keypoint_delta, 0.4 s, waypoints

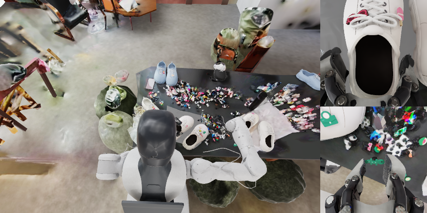R 481 1242 488, -14 98 14, 89 6 46, 34. L 146 1304 542, 54 67 51, 69 0 -72, 99. Camera 1364, 0 86 51, 100 0 0

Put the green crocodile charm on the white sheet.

R583555442546500544489494504 L500500500472500529528500471
